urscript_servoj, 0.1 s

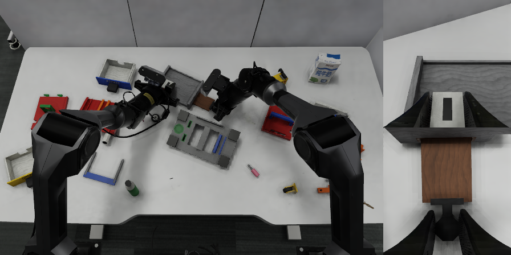R joints 24 131 -97 19 43 -53, 449 -57 17, 17 34 -92, 89 -46 -1, 21. L joints -20 127 -67 15 -28 -4, 512 101 45, 77 -40 -50, -47 -89 -1, 28. Camera -14 16 840, 43 1 -90, 2 -100 0
servoj([0.4141, 2.2915, -1.6918, 0.3286, 0.7509, -0.9191]) # right
rq_move(201) # right
servoj([-0.3421, 2.2186, -1.1719, 0.2546, -0.4827, -0.0758]) # left
rq_move(184) # left

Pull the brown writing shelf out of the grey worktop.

servoj([0.3972, 2.2664, -1.6390, 0.3444, 0.7325, -0.9482]) # right
rq_move(255) # right
rq_move(255) # left
